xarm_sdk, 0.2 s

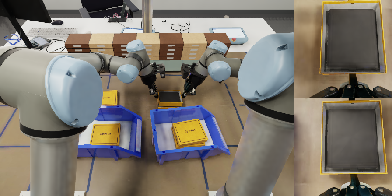R 576 -201 50, -13 35 -93, 99 0 -13, 0. L 576 -52 52, -12 -33 -93, -99 -1 13, 0. Camera 0 0 759, 62 0 -78, 0 -100 0
right.set_servo_cartesian([576.1, -200.5, 50.4, -171.9, -20.2, 87.3])
right.set_gripper_position(0)
left.set_servo_cartesian([576.0, -52.4, 52.3, 172.0, -19.3, -87.0])
left.set_gripper_position(0)

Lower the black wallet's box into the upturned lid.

right.set_servo_cartesian([574.2, -200.1, 43.6, -177.1, -19.1, 89.1])
left.set_servo_cartesian([574.9, -53.1, 40.8, 177.1, -20.9, -88.8])
